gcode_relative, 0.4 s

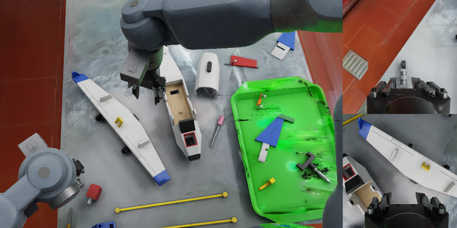R 500 -46 121, -3 7 -100, 67 74 3, 52. L 391 216 64, 25 8 -96, 30 -95 0, 31. Camera 113 41 900, 38 -16 -91, -38 -92 0

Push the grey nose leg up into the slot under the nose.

T1 G91 G1 X-6.7 Y-66.8 Z-32.8 A-3.1 B-1.9 C25.0 S84.3
T2 G91 G1 X0.0 Y0.0 Z0.0 A0.0 B0.0 C0.0 S30.8
